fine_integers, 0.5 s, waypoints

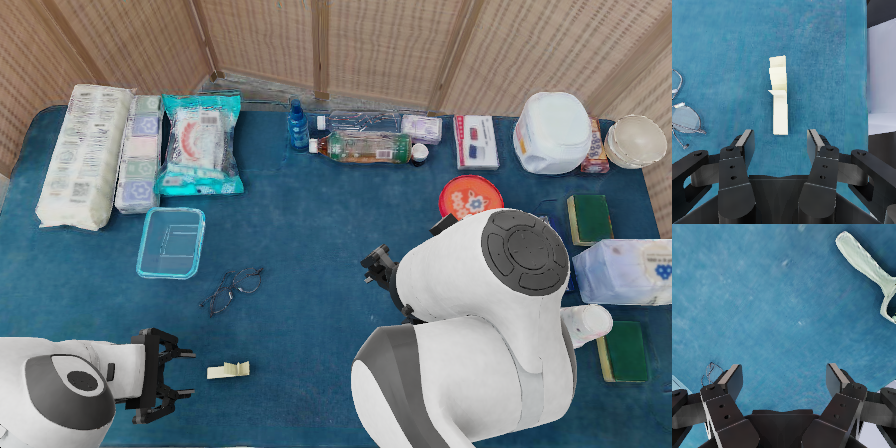R 371 -99 221, 8 17 -98, -72 -67 -18, 74. L 262 228 89, 6 -44 -90, -99 -11 -1, 47. Camera 243 -12 844, 36 -1 -93, 3 -100 2
37083,-9876,22063,-27073,11684,-125,7384,26196,22780,8855,20813,-18777,4939,4718

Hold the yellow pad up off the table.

37740,-7929,20310,-27471,9368,53,7400,26597,21456,5590,20475,-18454,5293,4717
